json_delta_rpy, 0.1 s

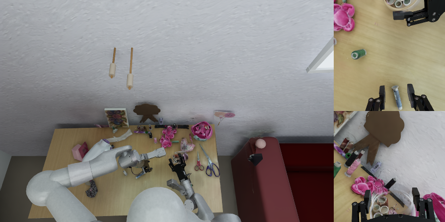R 379 -73 118, 95 31 6, 20 -72 67, 66. L 344 79 132, 13 -27 -95, -94 -35 -2, 36. Camera 43 -19 1314, 48 -1 -88, -5 -100 -1

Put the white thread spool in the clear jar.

{"right": {"position": {"x": 0.2, "y": -1.0, "z": 0.0}, "rotation": {"roll": 1.1, "pitch": 0.6, "yaw": 0.0}, "grip": 0.63}, "left": {"position": {"x": -2.7, "y": 15.2, "z": -1.7}, "rotation": {"roll": 1.4, "pitch": 0.7, "yaw": -0.4}, "grip": 0.53}}
